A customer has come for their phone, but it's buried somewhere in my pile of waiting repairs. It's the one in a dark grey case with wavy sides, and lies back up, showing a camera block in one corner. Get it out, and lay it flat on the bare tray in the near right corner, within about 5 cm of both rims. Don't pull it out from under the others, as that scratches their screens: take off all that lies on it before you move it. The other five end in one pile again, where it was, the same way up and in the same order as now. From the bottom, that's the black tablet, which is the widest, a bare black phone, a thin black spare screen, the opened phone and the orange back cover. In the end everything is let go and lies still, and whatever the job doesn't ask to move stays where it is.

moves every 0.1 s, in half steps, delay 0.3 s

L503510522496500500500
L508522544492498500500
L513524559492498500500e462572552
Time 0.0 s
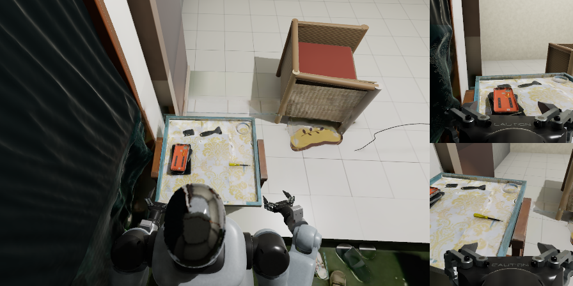C561 R572798350478558578597502526101e557765208 L445795354517525595599499483101e423746199

L513528563490498502500e457574562
L515530563490498502500
L512520542
L510522542494498500500e486546549
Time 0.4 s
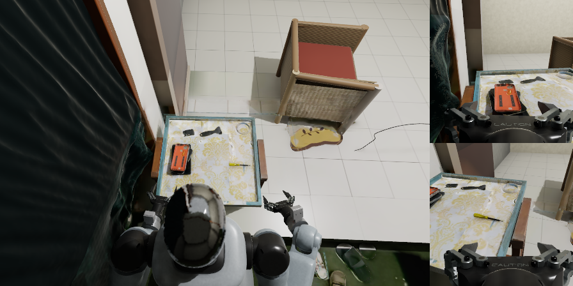C561 R572798350478558578597502526101e557765208 L446800364515531594599499485101e420756205

L510530556490498500500e485560567
L515528565490498500500
L510524542492498500500
L510522544494498500500e493538556
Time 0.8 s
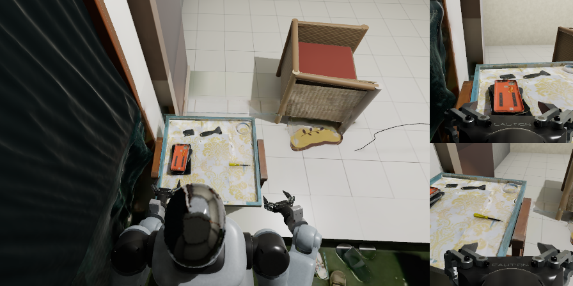C561 R572798350478558578597502526101e557765208 L448805374513537592599499487101e417769217

L510530556490498500500e489544573
L513532565490498500500
L510524544492498500500
L510526542492498500500e491524560
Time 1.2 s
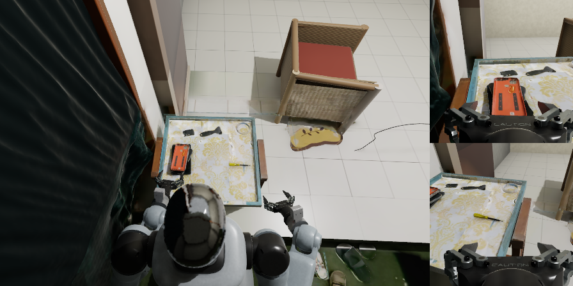C561 R572798350478558578597502526101e557765208 L450810385511542590599499488101e417779230

L510528548492498500500e483524569
L510526548492500502500
L510524536492500502500
L507518530
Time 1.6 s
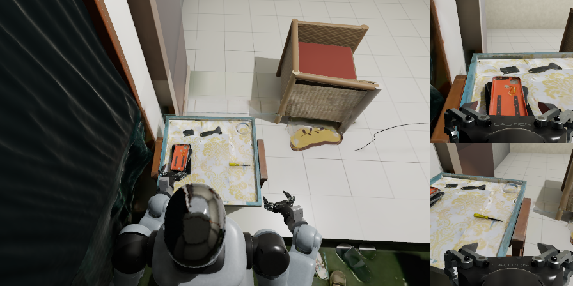C561 R572798350478558578597502526101e557765208 L452815396509547588600499490101e417787243

L505516524496498500500e476504539
L505514518e468498539
L505508518498502502500
L505510512496500500500
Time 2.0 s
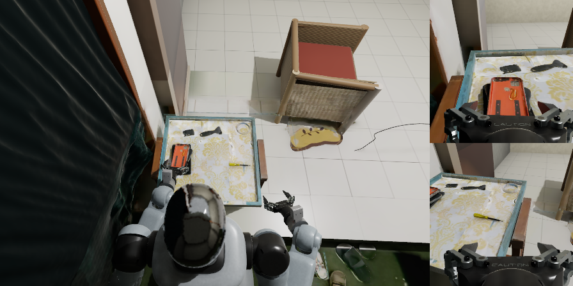C561 R572798350478558578597502526101e557765208 L453819403508551586600500491101e417790254

L503508512
L505508514e475496529
L505510514496500500500e465494534
L500506510
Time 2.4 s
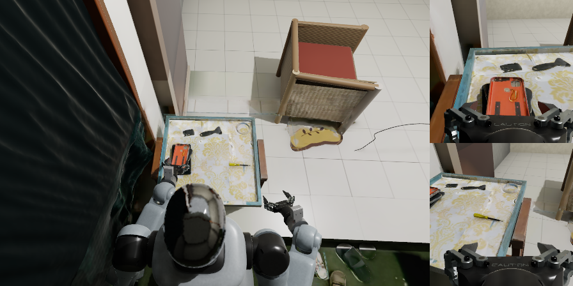C561 R572798350478558578597502526101e557765208 L453820406507553585600500491101e414791260

L504502502
L502504498
Le490496502
Le490496502
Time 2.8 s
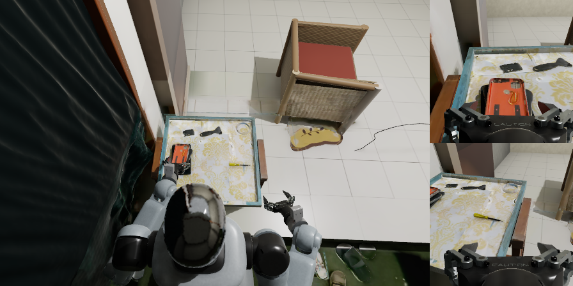C561 R572798350478558578597502526101e557765208 L454821409507554584600500492101e410790264

hold
hold
hold
L500514510
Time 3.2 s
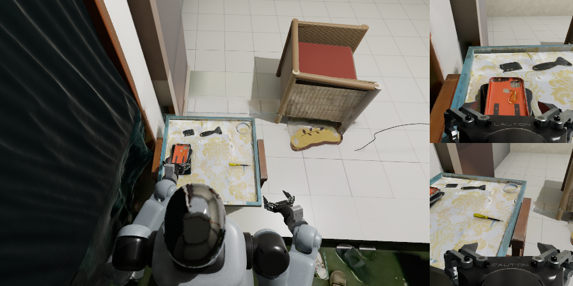C561 R572798350478558578597502526101e557765208 L454822408507554584600500492101e410790264

L499528518
L497534516500502500500e475492523
L499532512e471490523
L496520508
L500508502498500500460
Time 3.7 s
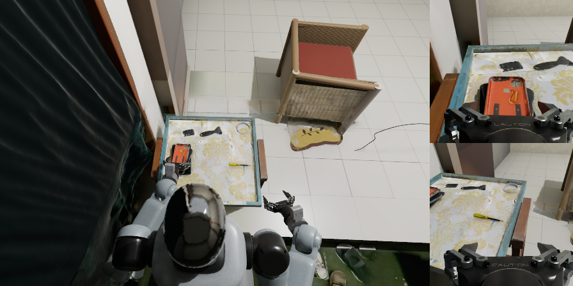C561 R572798350478558578597502526101e557765208 L454824410507554584600500492101e410790266

L500500500500500500460
L500500500500500500460
L498500500500500500460
L498500498500500500460
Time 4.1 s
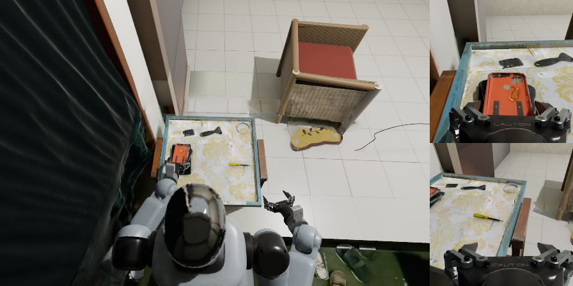C561 R572798350478558578597502526101e557765208 L454828412508554584600500491084e406789269

L500500498500500500460
L500492500
L500482500
L500470500e473488517
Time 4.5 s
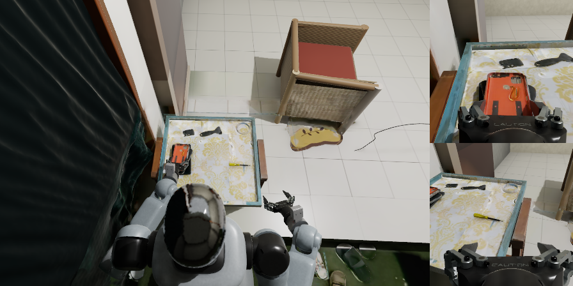C561 R572798350478558578597502526101e557765208 L454828412508554584600500491076e406789269

L498462502e465484522
L502474504
L506490500
hold
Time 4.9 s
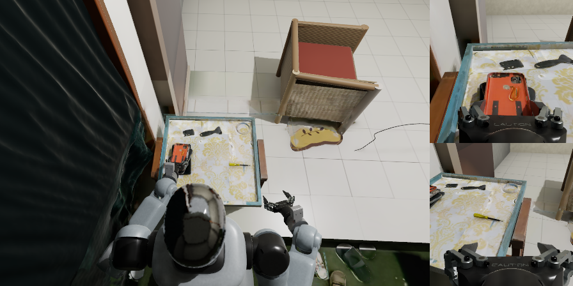C561 R572798350478558578597502526101e557765208 L453825412508555583600499491076e404788270

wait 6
L520500505500506500490
L543500512500514500490
L559500517500518500490e480490549
L563502519500520502490e477486557
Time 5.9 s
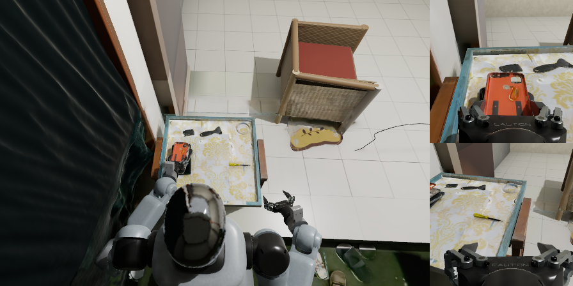C561 R572798350478558578597502526101e557765208 L455822412509554584599499490076e401787272

L567502519500522502490
L540504510500514500490
L539504512500512500490
L557504515500518502490e488486555
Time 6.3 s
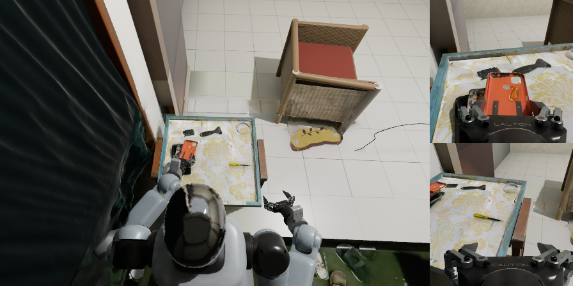C561 R572798350478558578597502526101e557765208 L468822415520554582597499476076e399785281

L569500521500522502490e489482567
L541504514500514502490
L541506512500514500490
L561504515500518500490e500486554
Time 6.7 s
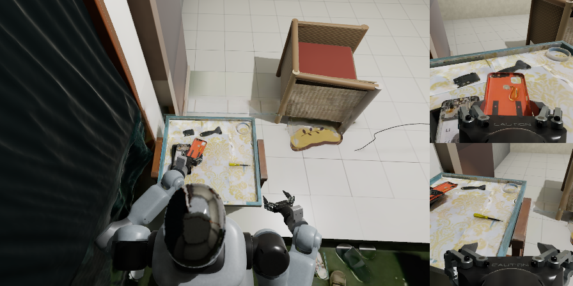C561 R572798350478558578597502526101e557765208 L478822417529554579594499466076e398784288

L567498523500520500490e503482566
L543502514500514502490
L541506512500514502490
L561506513500520500490
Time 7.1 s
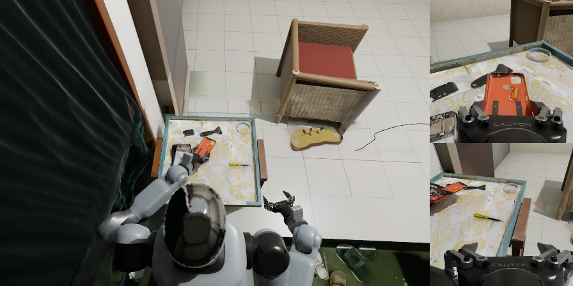C561 R572798350478558578597502526101e557765208 L489822420539554575589499455076e398782298

L567500523500520500490e515480563
L541504516500512500490e504478550
L541502514500514502490
L557508513498520502490
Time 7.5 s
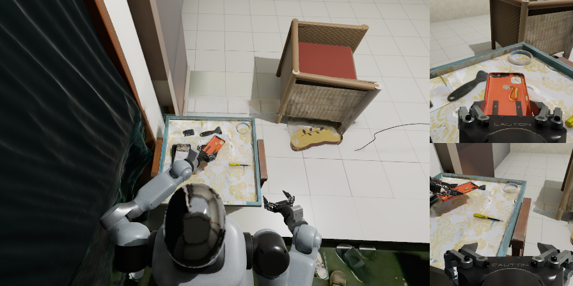C561 R572798350478558578597502526101e557765208 L501822422548554569582499443076e400780307

L567498523502520500490
L541504516502512500490
L541508514500514502490e520480543
L557506519500520502490e529472557
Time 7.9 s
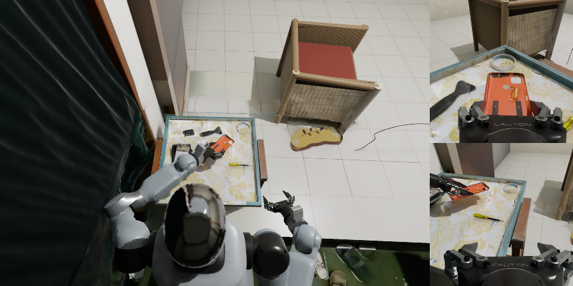C561 R572798350478558578597502526101e557765208 L513822425557554562574499433076e403776317

L567500525500522500490
L537508514500512502490
L521530513500506502490
L524544509500508500490
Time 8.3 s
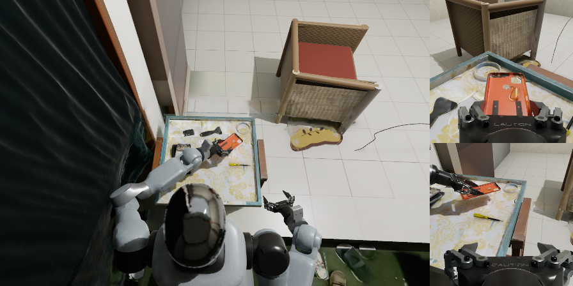C561 R572798350478558578597502526101e557765208 L526822428566554553563499422076e409772327

L525544511500506502490
L515536513500504502490
L508528508
L496528506
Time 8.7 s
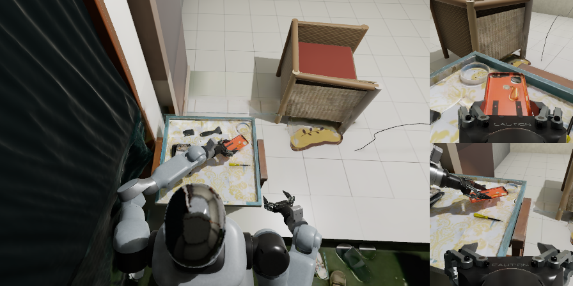C561 R572798350478558578597502526101e557765208 L533827429569554548558499418076e415771332

L496524502
L500520500
L500516500e504496506
L500516502e502494506
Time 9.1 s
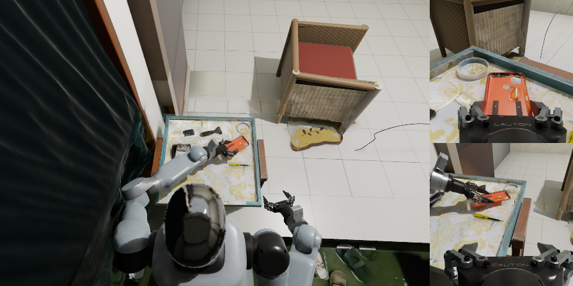C561 R572798350478558578597502526101e557765208 L535832431570554547556499417076e419771333

L498516504
L498512504
L500506502500500500526
L500504502500500500526
